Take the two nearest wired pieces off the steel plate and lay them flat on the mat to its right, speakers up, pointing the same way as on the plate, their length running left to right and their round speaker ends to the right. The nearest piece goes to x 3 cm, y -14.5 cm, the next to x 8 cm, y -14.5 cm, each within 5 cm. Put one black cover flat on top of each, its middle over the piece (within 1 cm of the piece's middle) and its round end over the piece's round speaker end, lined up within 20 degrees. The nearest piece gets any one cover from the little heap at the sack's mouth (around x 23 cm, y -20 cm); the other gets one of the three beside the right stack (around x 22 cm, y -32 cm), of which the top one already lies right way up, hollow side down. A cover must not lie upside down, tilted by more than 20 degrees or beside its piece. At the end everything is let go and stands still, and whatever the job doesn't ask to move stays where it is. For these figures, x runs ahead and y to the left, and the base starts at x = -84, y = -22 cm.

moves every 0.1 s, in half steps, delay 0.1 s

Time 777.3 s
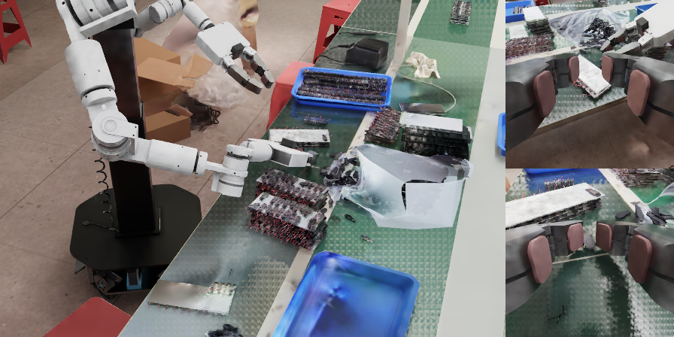C534 R541776682548550572582502443021e408710594 L508740731566546441432504426045e381731842 E500528

hold
hold
hold
hold
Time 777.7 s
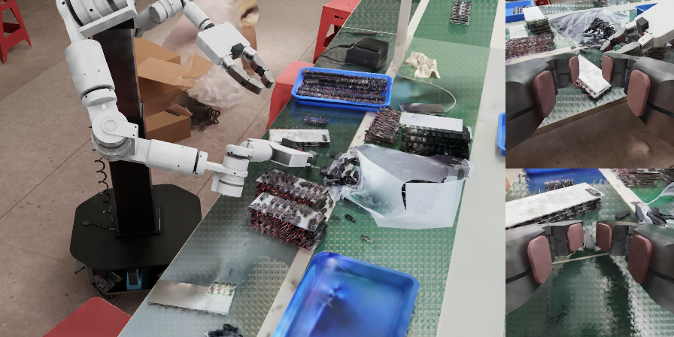C534 R541776682548550572582502443021e408710594 L508740731566546441432504426045e381731842 E500528

hold
hold
hold
hold
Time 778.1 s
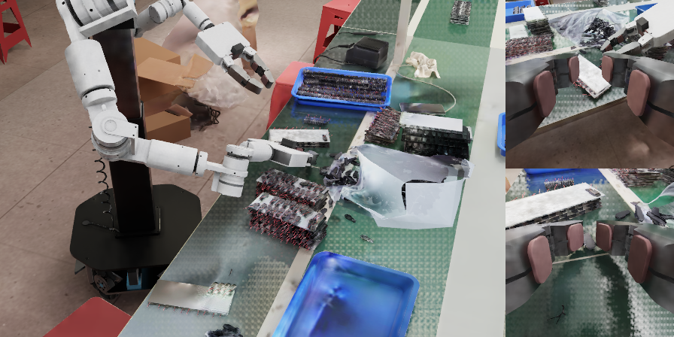C534 R541776682548550572582502443021e408710594 L508740731566546441432504426046e381731842 E500528

hold
hold
hold
hold
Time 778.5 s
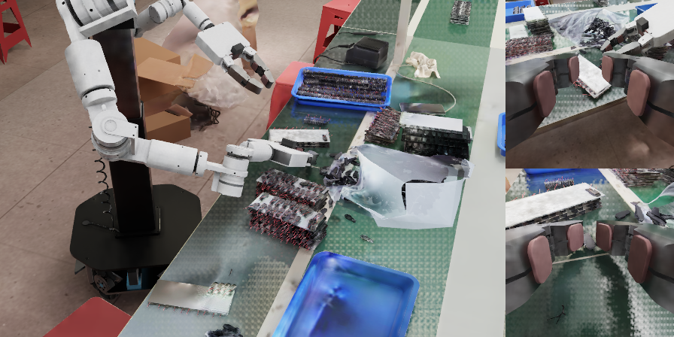C534 R541776682548550572582502443021e408710594 L508740731566546441432504426046e381731842 E500528

hold
hold
hold
hold
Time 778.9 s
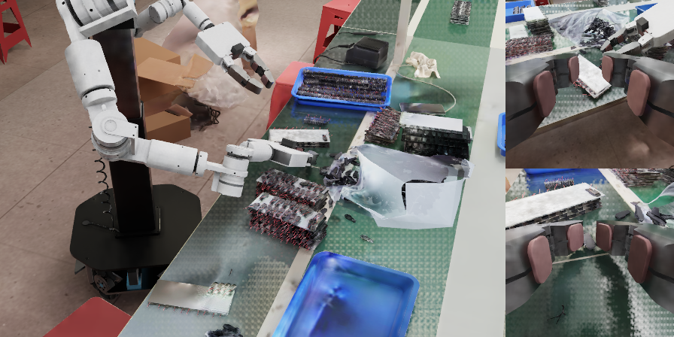C534 R541776682548550572582502443021e408710594 L508740731566546441432504426046e381731842 E500528

hold
hold
hold
hold
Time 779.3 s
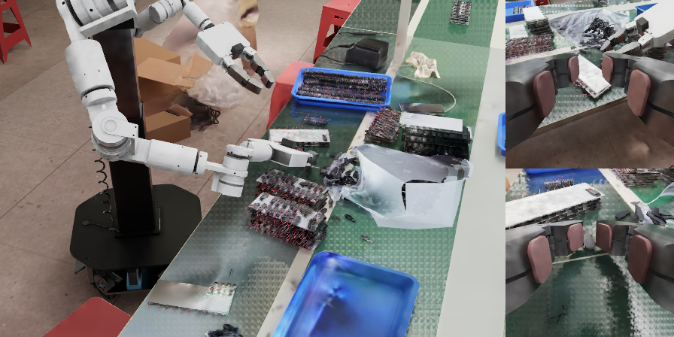C534 R541776682548550572582502443021e408710594 L508740731566546441432504426046e381731842 E500528

hold
hold
hold
hold
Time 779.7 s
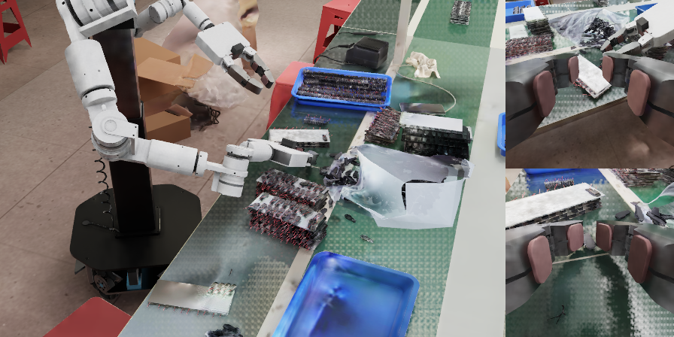C534 R541776682548550572582502443021e408710594 L508740731566546441432504426047e381731842 E500528

hold
hold
hold
hold
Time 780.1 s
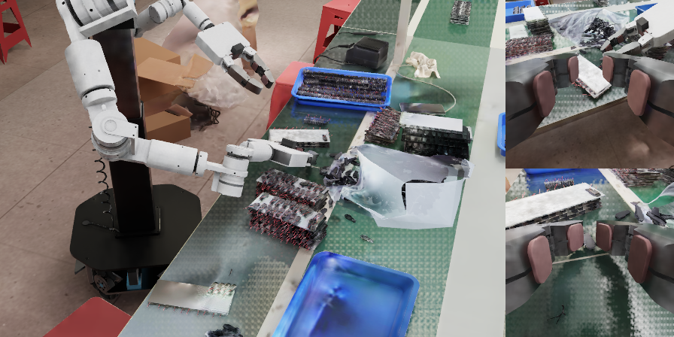C534 R541776682548550572582502443021e408710594 L508740731566546441432504426047e381731842 E500528

hold
hold
hold
hold
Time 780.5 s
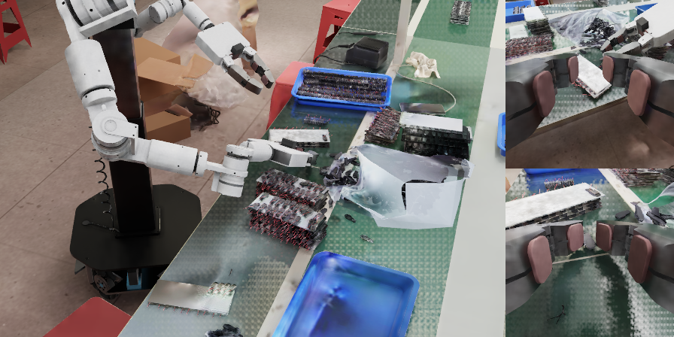C534 R541776682548550572582502443021e408710594 L508740731566546441432504426047e381731842 E500528

hold
hold
hold
hold
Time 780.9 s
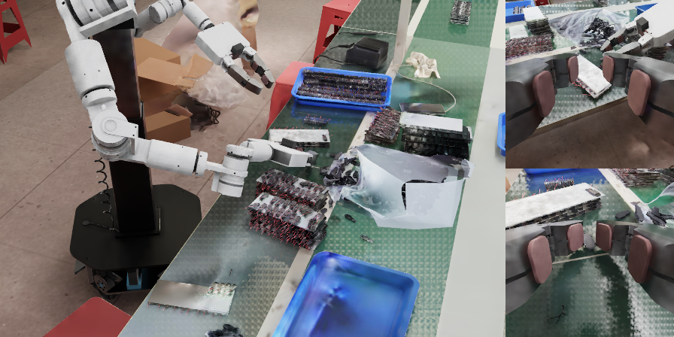C534 R541776682548550572582502443021e408710594 L508740731566546441432504426048e381731842 E500528

hold
hold
hold
hold
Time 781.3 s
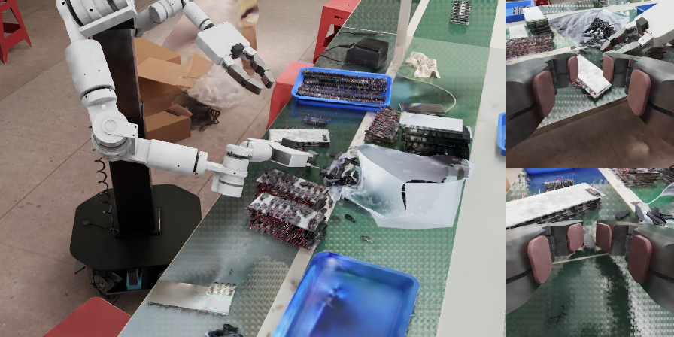C534 R541776682548550572582502443021e408710594 L508740731566546441432504426048e381731842 E500528

hold
hold
hold
hold
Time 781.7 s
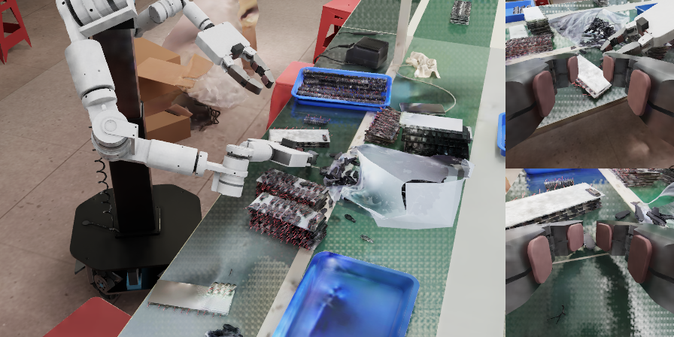C534 R541776682548550572582502443021e408710594 L508740731566546441432504426048e381731842 E500528

hold
hold
hold
hold
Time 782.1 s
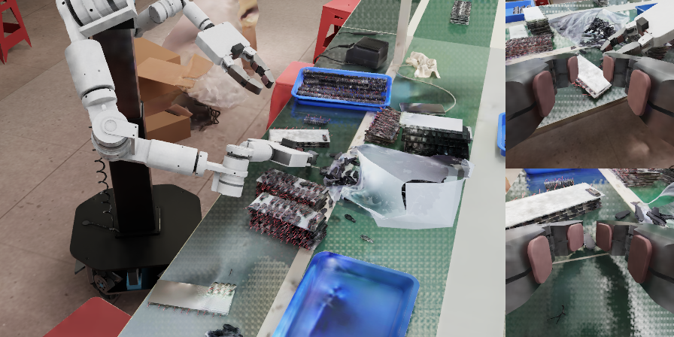C534 R541776682548550572582502443021e408710594 L508740731566546441432504426048e381731842 E500528

hold
hold
hold
hold
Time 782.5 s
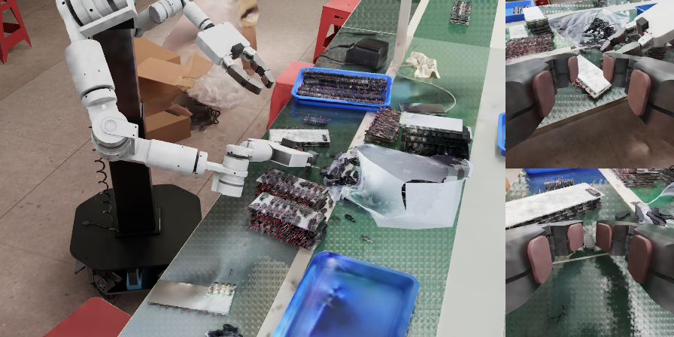C534 R541776682548550572582502443021e408710594 L508740731566546441432504426047e381731842 E500528

hold
hold
hold
hold
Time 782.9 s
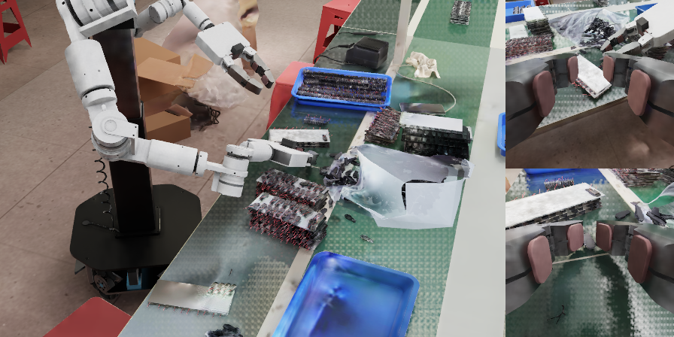C534 R541776682548550572582502443021e408710594 L508740731566546441432504426047e381731842 E500528

hold
hold
hold
hold
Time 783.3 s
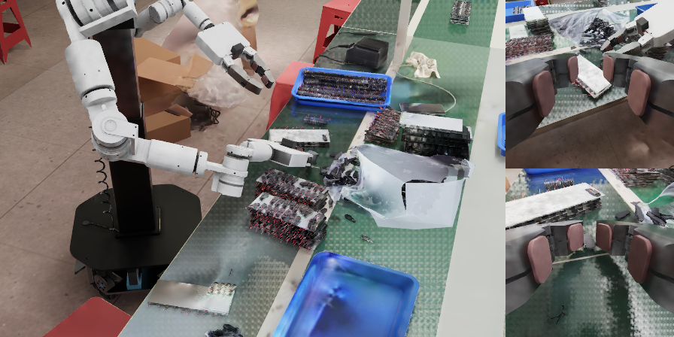C534 R541776682548550572582502443021e408710594 L508740731566546441432504426047e381731842 E500528

hold
hold
hold
hold
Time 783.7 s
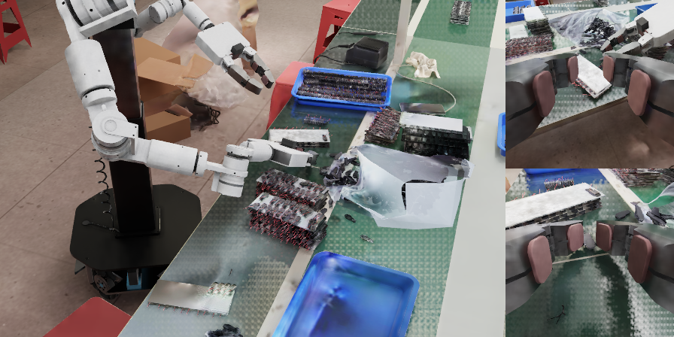C534 R541776682548550572582502443021e408710594 L508740731566546441432504426047e381731842 E500528

hold
hold
hold
hold
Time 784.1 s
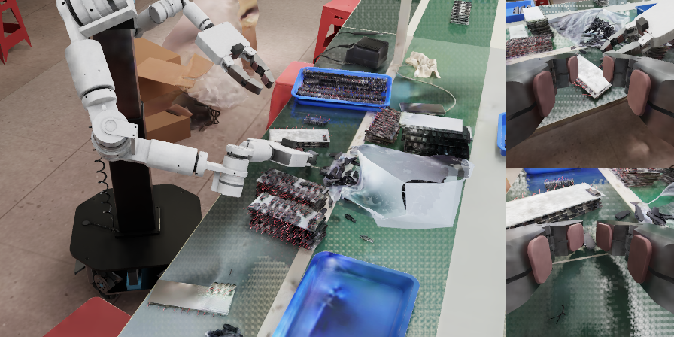C534 R541776682548550572582502443021e408710594 L508740731566546441432504426046e381731842 E500528

hold
hold
hold
hold
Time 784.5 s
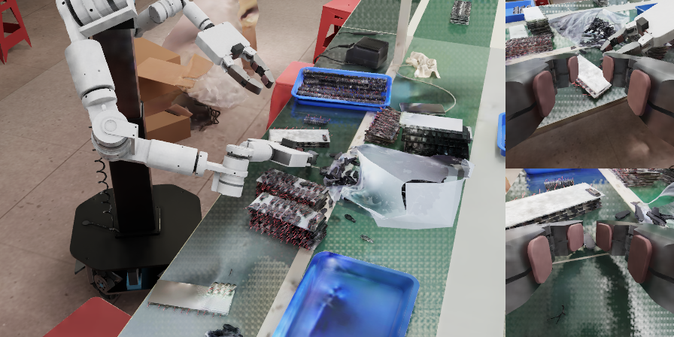C534 R541776682548550572582502443021e408710594 L508740731566546441432504426046e381731842 E500528

hold
hold
hold
hold
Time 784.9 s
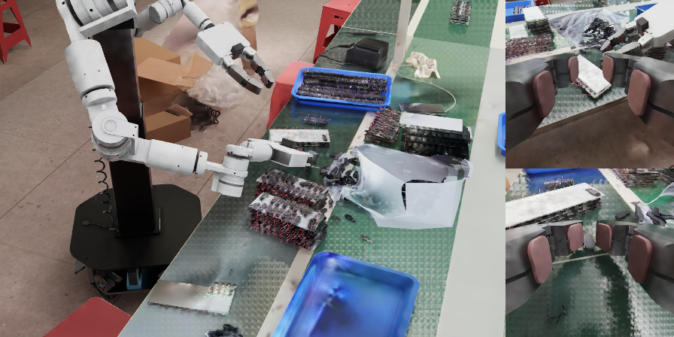C534 R541776682548550572582502443021e408710594 L508740731566546441432504426046e381731842 E500528

hold
hold
hold
hold
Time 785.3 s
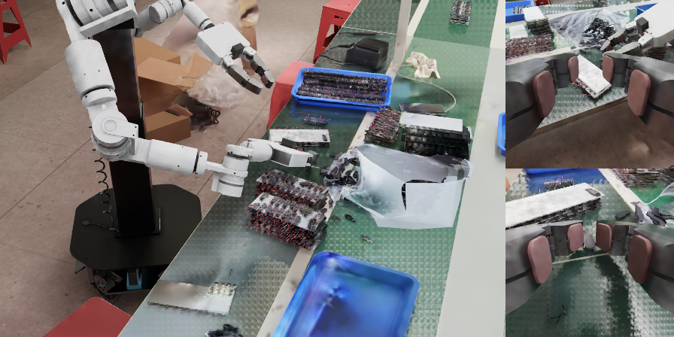C534 R541776682548550572582502443021e408710594 L508740731566546441432504426046e381731842 E500528

hold
hold
hold
hold
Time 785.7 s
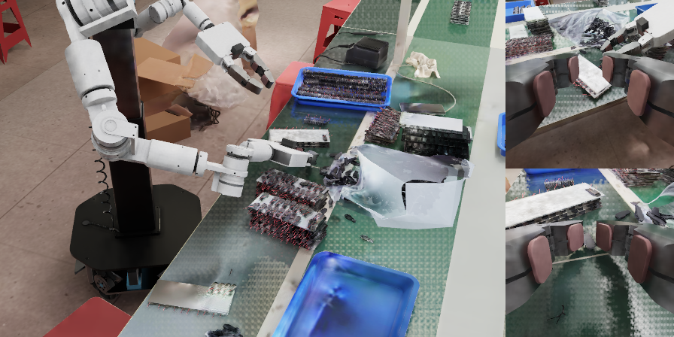C534 R541776682548550572582502443021e408710594 L508740731566546441432504426045e381731842 E500528

hold
hold
hold
hold
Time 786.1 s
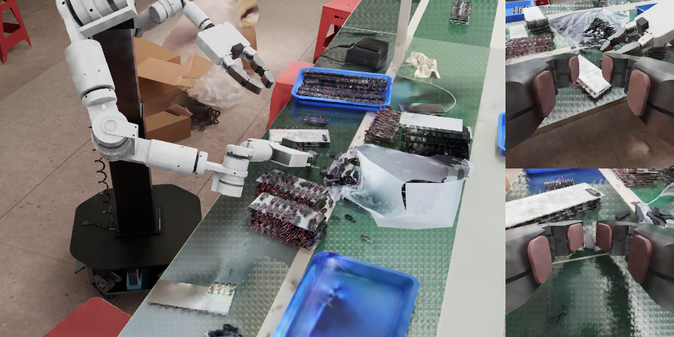C534 R541776682548550572582502443021e408710594 L508740731566546441432504426045e381731842 E500528

hold
hold
hold
hold
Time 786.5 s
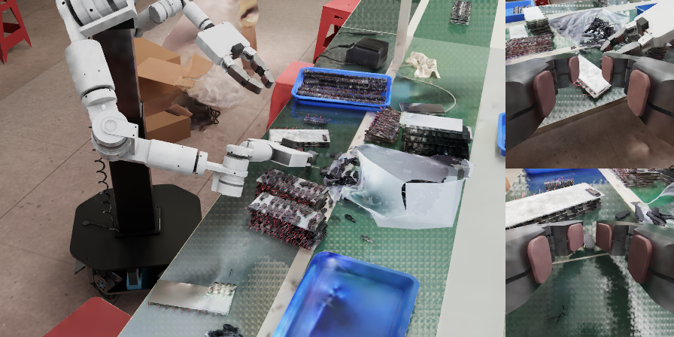C534 R541776682548550572582502443021e408710594 L508740731566546441432504426045e381731842 E500528

hold
hold
hold
hold
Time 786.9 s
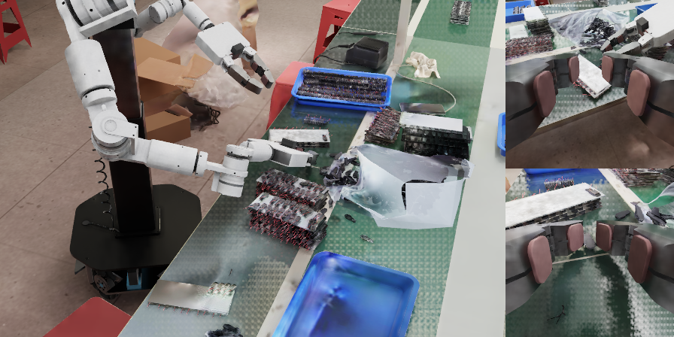C534 R541776682548550572582502443021e408710594 L508740731566546441432504426045e381731842 E500528

hold
hold
hold
hold
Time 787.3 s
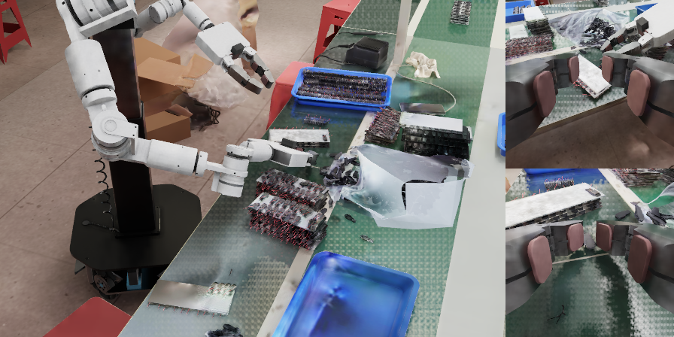C534 R541776682548550572582502443021e408710594 L508740731566546441432504426046e381731842 E500528

hold
hold
hold
hold
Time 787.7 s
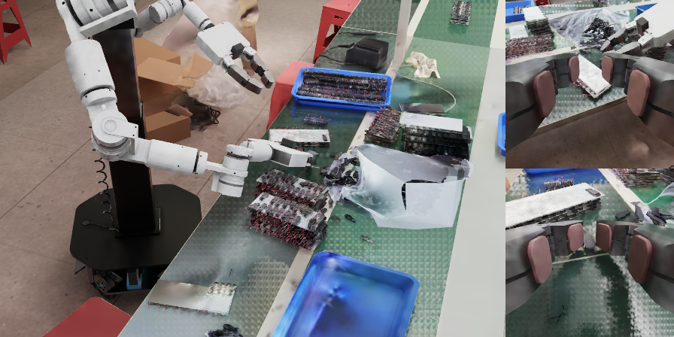C534 R541776682548550572582502443021e408710594 L508740731566546441432504426044e381731842 E500528

hold
hold
hold
hold
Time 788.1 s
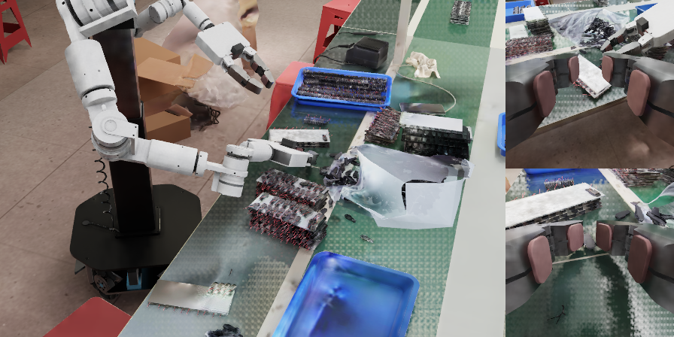C534 R541776682548550572582502443021e408710594 L508740731566546441432504426045e381731842 E500528

hold
hold
hold
hold
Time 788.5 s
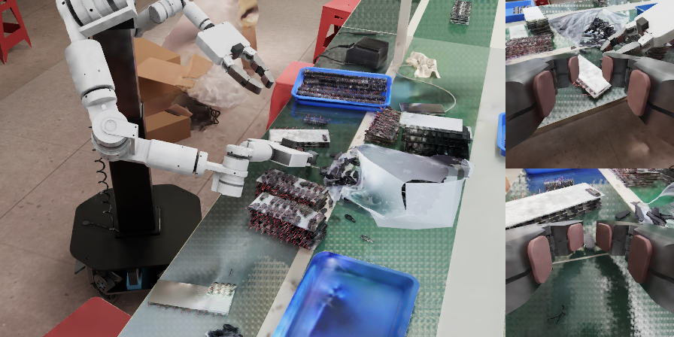C534 R541776682548550572582502443021e408710594 L508740731566546441432504426047e381731842 E500528

hold
hold
hold
hold
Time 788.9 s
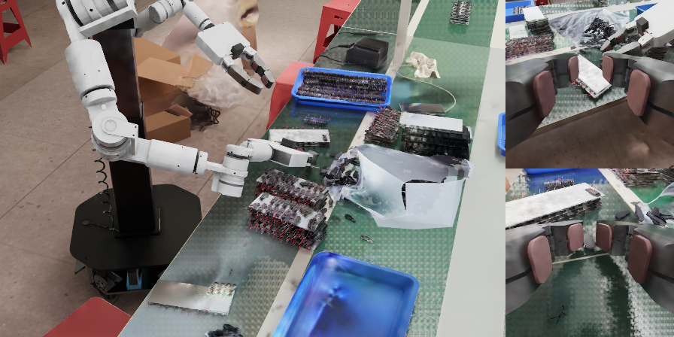C534 R541776682548550572582502443021e408710594 L508740731566546441432504426047e381731842 E500528

hold
hold
hold
hold
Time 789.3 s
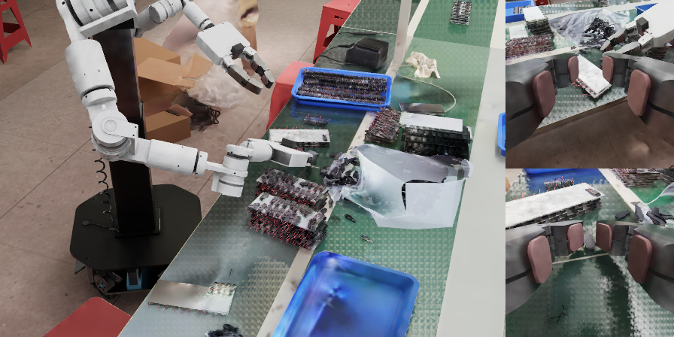C534 R541776682548550572582502443021e408710594 L508740731566546441432504426047e381731842 E500528

hold
hold
hold
hold
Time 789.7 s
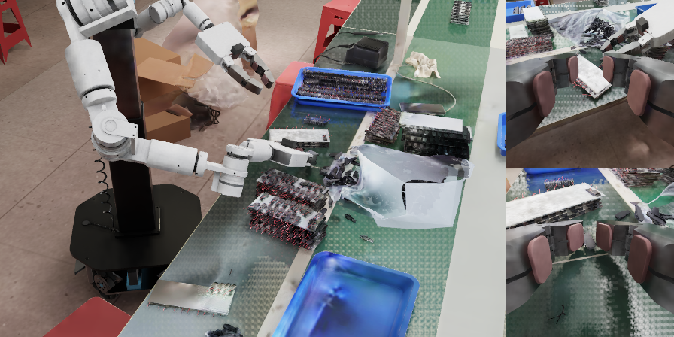C534 R541776682548550572582502443021e408710594 L508740731566546441432504426047e381731842 E500528

hold
hold
hold
hold
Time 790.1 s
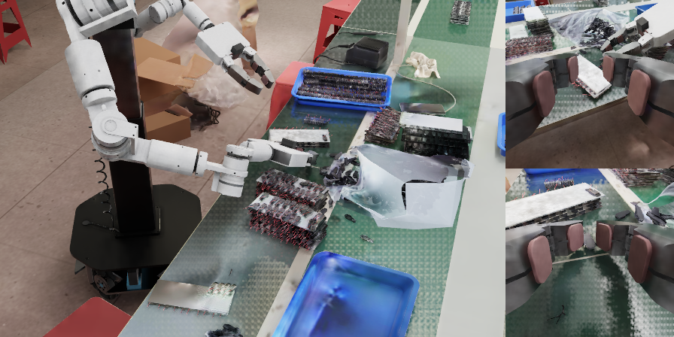C534 R541776682548550572582502443021e408710594 L508740731566546441432504426048e381731842 E500528

hold
hold
hold
hold
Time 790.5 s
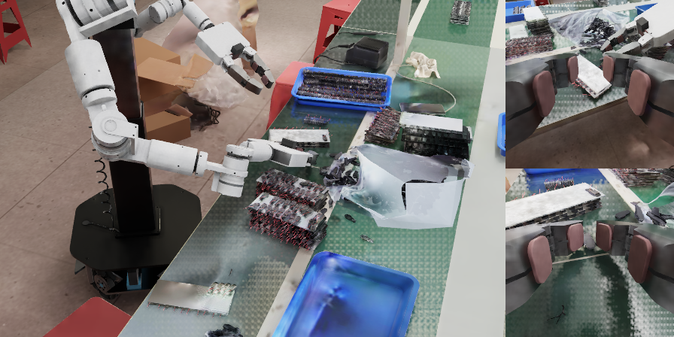C534 R541776682548550572582502443021e408710594 L508740731566546441432504426048e381731842 E500528

hold
hold
hold
hold
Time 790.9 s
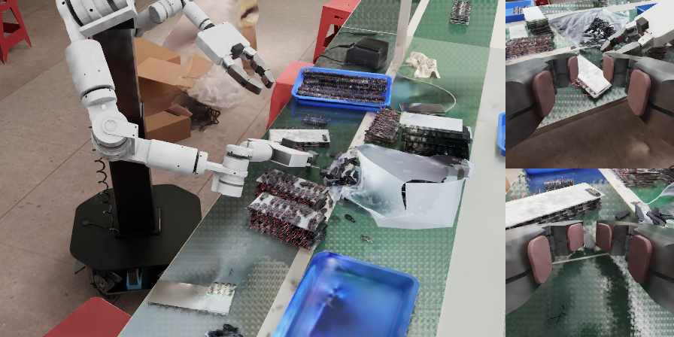C534 R541776682548550572582502443021e408710594 L508740731566546441432504426048e381731842 E500528

hold
hold
hold
hold
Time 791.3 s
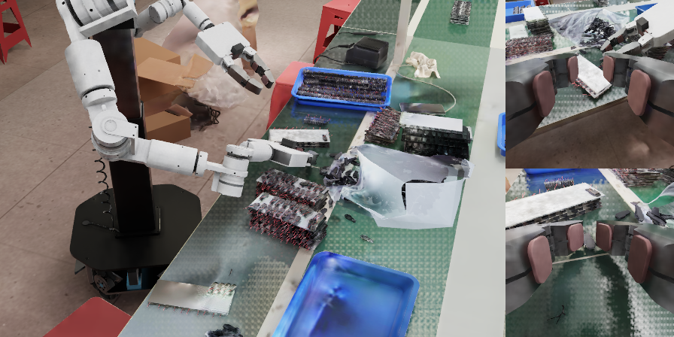C534 R541776682548550572582502443021e408710594 L508740731566546441432504426048e381731842 E500528

hold
hold
hold
hold
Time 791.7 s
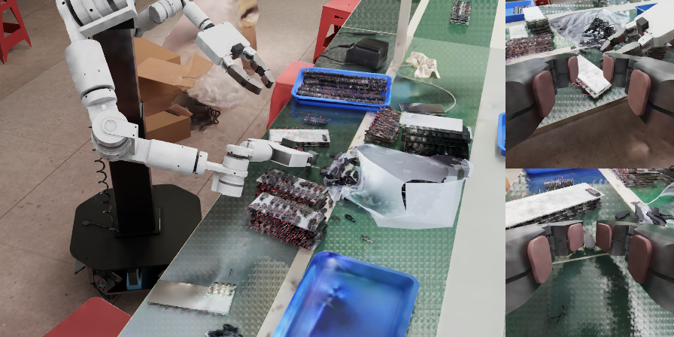C534 R541776682548550572582502443021e408710594 L508740731566546441432504426047e381731842 E500528

hold
hold
hold
hold
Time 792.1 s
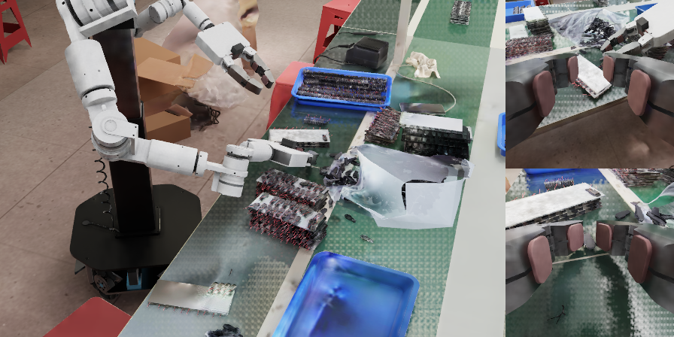C534 R541776682548550572582502443021e408710594 L508740731566546441432504426047e381731842 E500528

hold
hold
hold
hold
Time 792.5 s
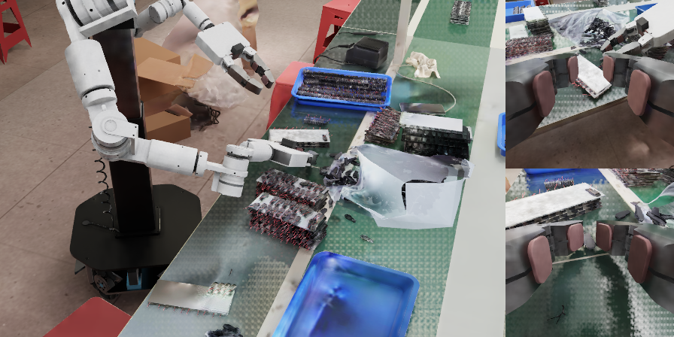C534 R541776682548550572582502443021e408710594 L508740731566546441432504426047e381731842 E500528

hold
hold
hold
hold
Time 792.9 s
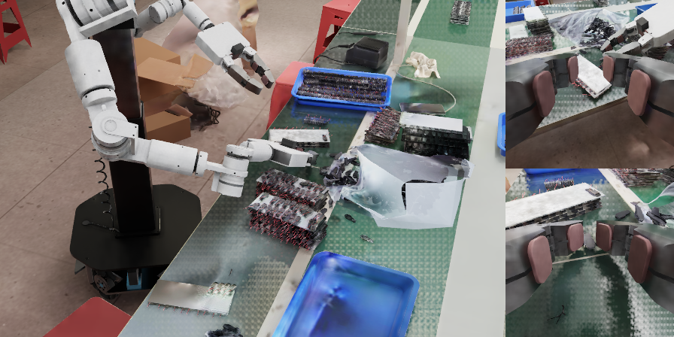C534 R541776682548550572582502443021e408710594 L508740731566546441432504426047e381731842 E500528

hold
hold
hold
hold
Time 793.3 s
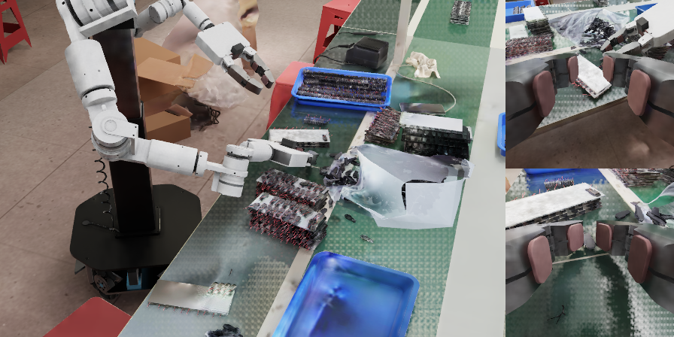C534 R541776682548550572582502443021e408710594 L508740731566546441432504426046e381731842 E500528

hold
hold
hold
hold
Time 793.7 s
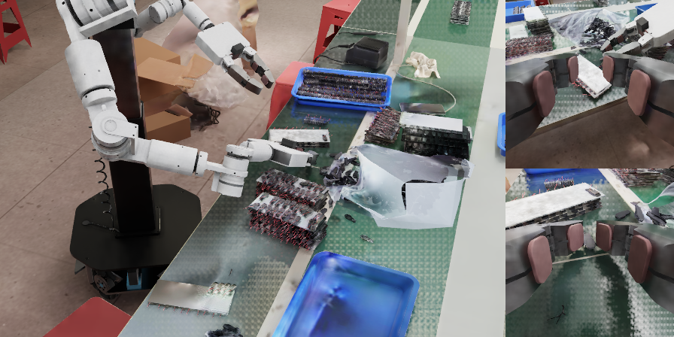C534 R541776682548550572582502443021e408710594 L508740731566546441432504426046e381731842 E500528

hold
hold
hold
hold
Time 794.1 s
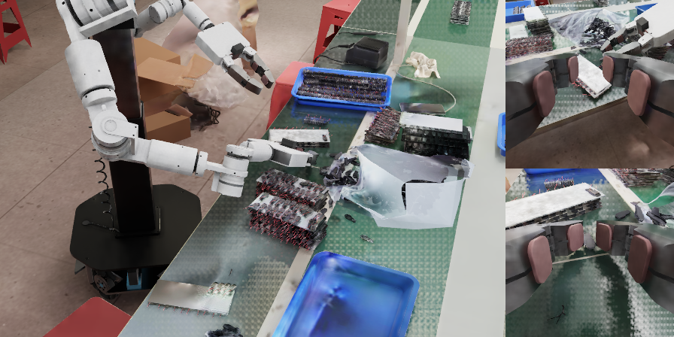C534 R541776682548550572582502443021e408710594 L508740731566546441432504426046e381731842 E500528

hold
hold
hold
hold
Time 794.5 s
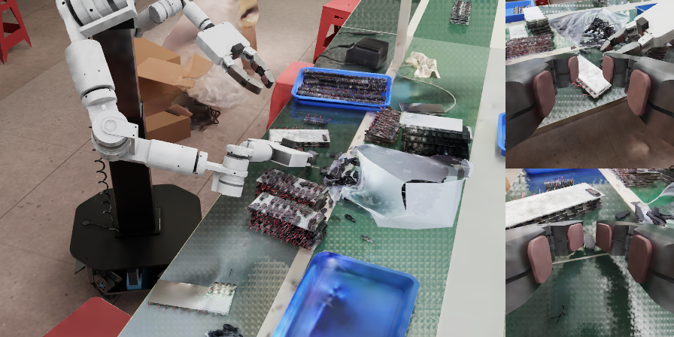C534 R541776682548550572582502443021e408710594 L508740731566546441432504426046e381731842 E500528

hold
hold
hold
hold
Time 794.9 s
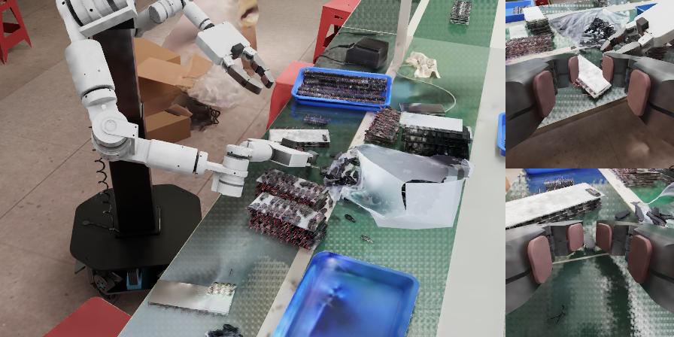C534 R541776682548550572582502443021e408710594 L508740731566546441432504426045e381731842 E500528

hold
hold
hold
hold
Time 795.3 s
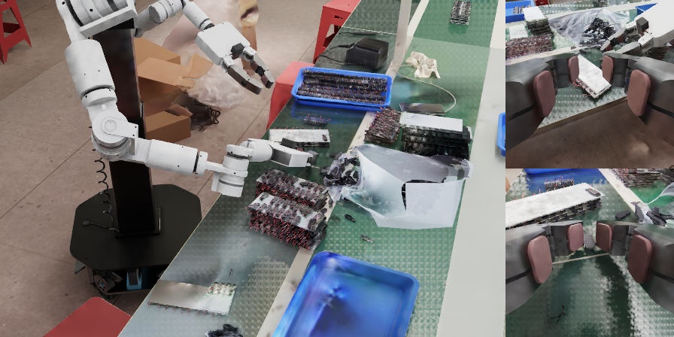C534 R541776682548550572582502443021e408710594 L508740731566546441432504426045e381731842 E500528

hold
hold
hold
hold
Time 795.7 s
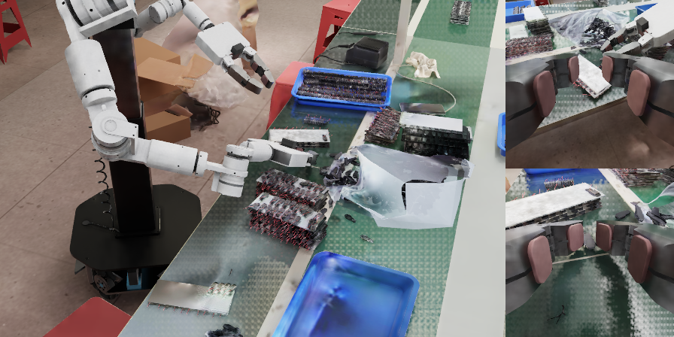C534 R541776682548550572582502443021e408710594 L508740731566546441432504426045e381731842 E500528

hold
hold
hold
hold
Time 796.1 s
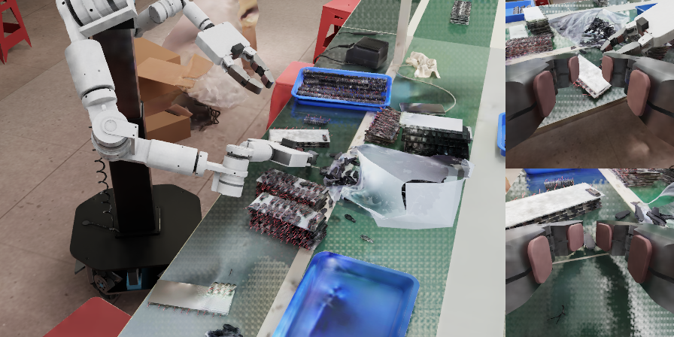C534 R541776682548550572582502443021e408710594 L508740731566546441432504426045e381731842 E500528

hold
R498504502
R494506501
R492504503
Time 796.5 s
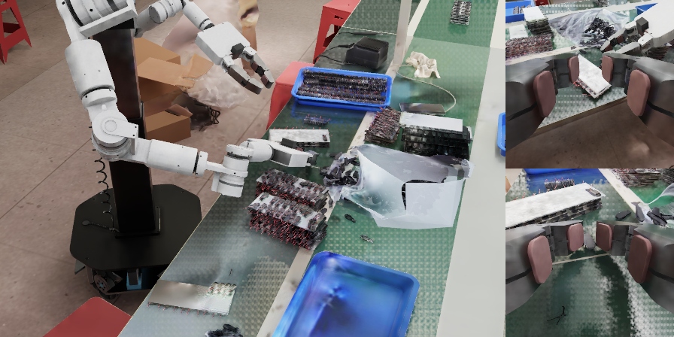C534 R541776682548550572582502443021e408710595 L508740731566546441432504426044e381731842 E500528

R490502503
R492500503
R492500501
R492500501
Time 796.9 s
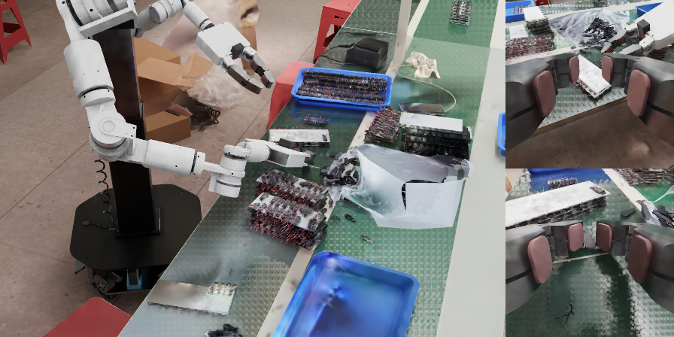C534 R539777683548550572583502444021e406710594 L508740731566546441432504426045e381731842 E500528

R494500501
R494500501
R494500499
R494502499
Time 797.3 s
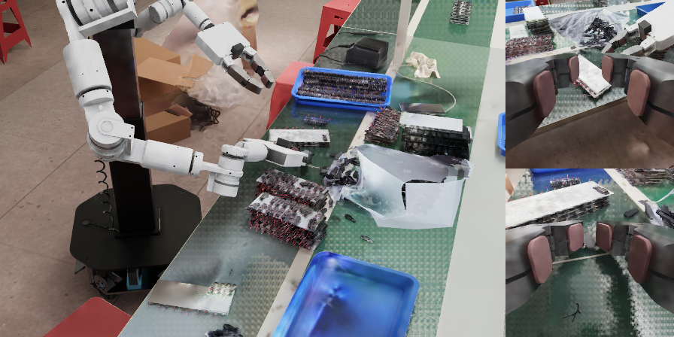C534 R537777684548549573583503444021e405710594 L508740731566546441432504426045e381731842 E500528

R496500499
R496500499
R496500499
R496500499
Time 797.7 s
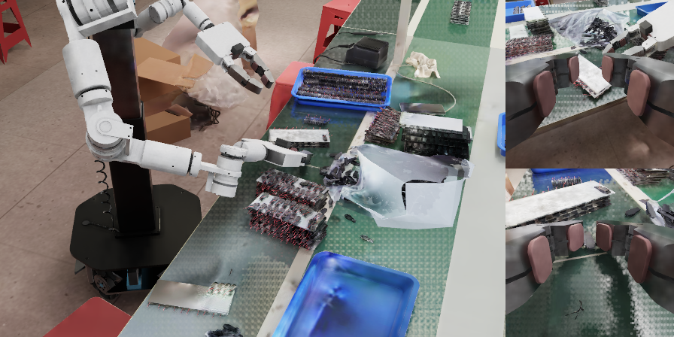C534 R536777684548549573583503444021e404710594 L508740731566546441432504426046e381731842 E500528

R496500501
R496500499
R494500499
R494500499
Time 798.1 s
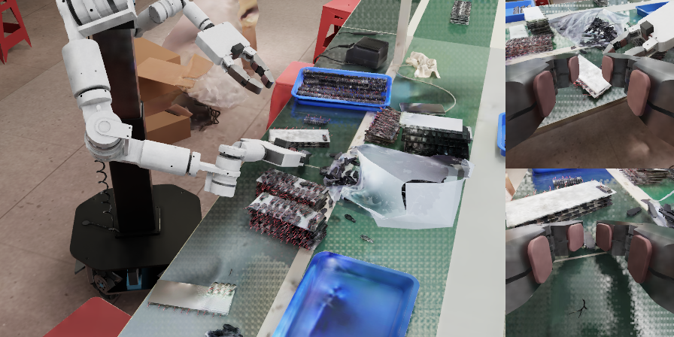C534 R536777684548549573583503444021e403710593 L508740731566546441432504426046e381731842 E500528

R494500499
hold
hold
hold
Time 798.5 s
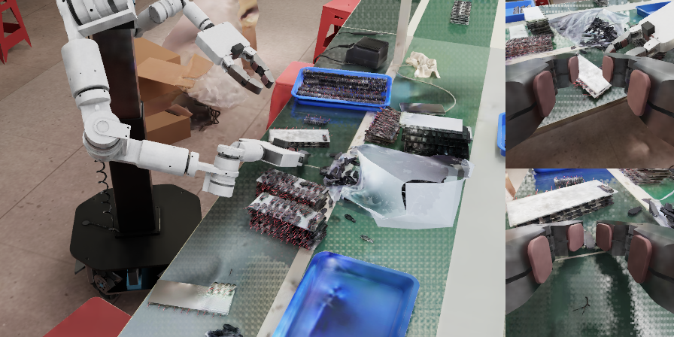C534 R535777684548550573583503444021e402710593 L508740731566546441432504426047e381731842 E500528

hold
hold
hold
hold
